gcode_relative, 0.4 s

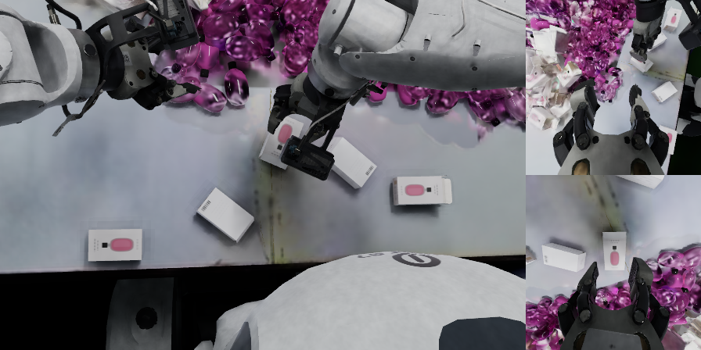R 318 -19 72, -31 13 -94, 39 92 0, 57. L 374 161 194, 25 -75 -61, -95 -31 0, 56. Camera 153 197 857, 11 -21 -97, -2 -98 21

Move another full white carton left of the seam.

T1 G91 G1 X-0.7 Y-0.4 Z-9.5 A-0.1 B0.1 C0.0 S56.5
T2 G91 G1 X0.0 Y0.0 Z0.0 A0.0 B0.0 C0.0 S56.0
